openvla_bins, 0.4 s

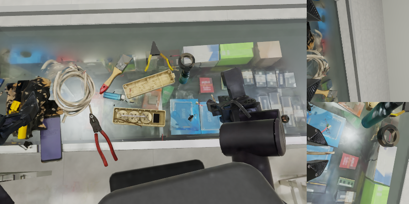R 211 -1 873, -13 -17 98, 95 -30 7, 28. L -349 -35 656, 9 -67 73, 99 14 0, 103. Camera 867, 0 -22 -97

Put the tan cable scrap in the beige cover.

127 124 127 130 127 128 70 128 128 128 128 128 128 255
